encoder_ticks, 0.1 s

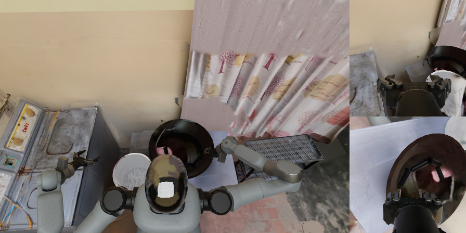R joints -145 -19 77 110 -34 26 -30, 401 -266 221, 20 33 -92, 23 90 37, 53. L joints 143 -53 -113 -121 -52 35 52, 294 467 447, 74 -30 -60, -36 -93 1, 102. Camera -176 -17 1560, 56 0 -83, 2 -100 2
402,1830,2928,3305,1666,2340,1703,53,3676,1441,761,668,1460,2445,2642,102

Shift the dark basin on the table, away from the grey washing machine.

384,1848,2920,3258,1625,2347,1760,53,3676,1441,761,668,1460,2445,2642,102
